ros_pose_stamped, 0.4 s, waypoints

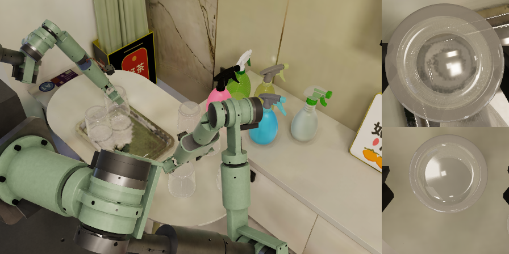R 354 -237 123, 10 40 -91, 97 -26 0, 73. L 417 132 107, 41 -10 -90, -26 -96 -1, 66. Camera -176 -764 1044, 50 47 -72, 69 -73 0
right_pose: {position: {x: 0.3542, y: -0.2373, z: 0.1227}, orientation: {x: -0.775, y: -0.596, z: -0.167, w: 0.130}}
right_gripper: {position: 0.0727}
left_pose: {position: {x: 0.4171, y: 0.1324, z: 0.1071}, orientation: {x: 0.967, y: -0.130, z: 0.218, w: 0.025}}
left_gripper: {position: 0.0664}

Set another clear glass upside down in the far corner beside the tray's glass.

right_pose: {position: {x: 0.3583, y: -0.2262, z: 0.0874}, orientation: {x: -0.774, y: -0.596, z: -0.169, w: 0.129}}
right_gripper: {position: 0.0754}
left_pose: {position: {x: 0.4128, y: 0.1304, z: 0.0915}, orientation: {x: 0.967, y: -0.130, z: 0.217, w: 0.026}}
left_gripper: {position: 0.0583}
